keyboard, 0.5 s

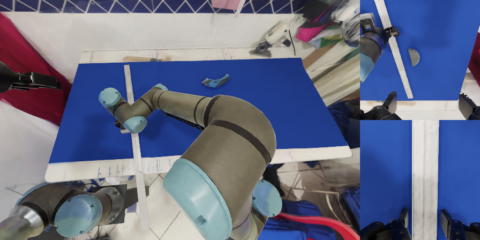R -243 743 284, 0 100 0, -97 0 -23, 49. L -403 352 262, -3 89 46, -100 0 -7, 88. Camera 763, 3 91 41, 100 -4 0

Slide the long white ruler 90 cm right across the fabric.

R> f3
